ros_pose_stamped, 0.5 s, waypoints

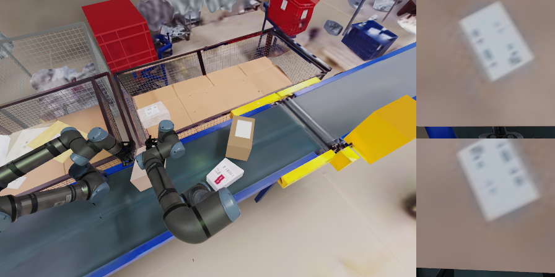R 218 -111 574, -25 17 -95, 89 42 -17, 88. L 157 36 588, 9 -26 -96, -93 -36 1, 0. Camera -150 -550 1628, 50 19 -85, 35 -94 0
right_pose: {position: {x: 0.2179, y: -0.1109, z: 0.5739}, orientation: {x: -0.539, y: -0.828, z: 0.000, w: 0.153}}
right_gripper: {position: 0.0876}
left_pose: {position: {x: 0.1574, y: 0.0357, z: 0.5877}, orientation: {x: 0.816, y: -0.561, z: 0.113, w: 0.081}}
left_gripper: {position: 0.0004}

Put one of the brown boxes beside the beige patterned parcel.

right_pose: {position: {x: 0.2247, y: -0.1049, z: 0.5805}, orientation: {x: -0.544, y: -0.825, z: -0.001, w: 0.153}}
left_pose: {position: {x: 0.1665, y: 0.0378, z: 0.5942}, orientation: {x: 0.812, y: -0.566, z: 0.115, w: 0.079}}
